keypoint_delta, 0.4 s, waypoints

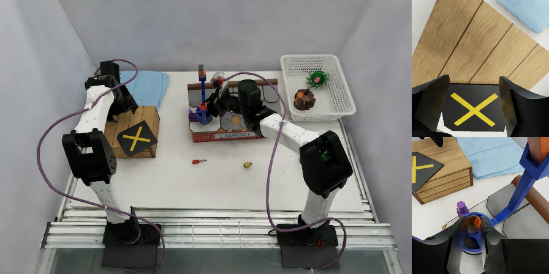R -30 737 575, -88 18 45, 45 1 89, 20. L -355 806 583, -24 90 36, 84 0 55, 69. Camera 958, -3 86 51, 100 4 0

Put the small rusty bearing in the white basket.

R596493509512522514503522492 L500500500504500502496500498
